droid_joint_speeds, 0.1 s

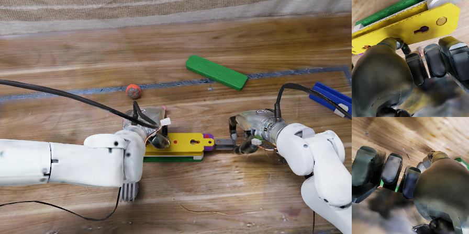R joints -50 -36 -14 -126 -54 -26 51, 502 -179 48, 6 26 -96, -99 16 -1, 14, tips -7 -147 241, -7 -169 242, 5 -144 145, 30 -140 147, 46 -147 132. L joints -32 38 114 -114 -39 52 31, 542 -15 59, 4 -26 -96, 99 14 0, 0, tips -39 160 225, -40 168 225, -22 150 141, 1 149 140, 15 160 128. Camera 29 42 881, 57 -9 -82, -15 -99 0

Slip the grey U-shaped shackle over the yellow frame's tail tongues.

[0.03, 0.02, -0.04, 0.01, -0.02, -0.02, 0.01, 1.00, 0.000, 0.000, 0.000, 0.000, 0.000, 0.000, 0.000, 0.000, 0.000, 0.000, 0.000, 0.000, 0.000, 0.000, 0.000, 0.01, -0.01, -0.01, 0.00, -0.01, 0.01, 0.01, 1.00, 0.000, 0.000, 0.000, 0.000, 0.000, 0.000, 0.000, 0.000, 0.000, 0.000, 0.000, 0.000, 0.000, 0.000, 0.000]
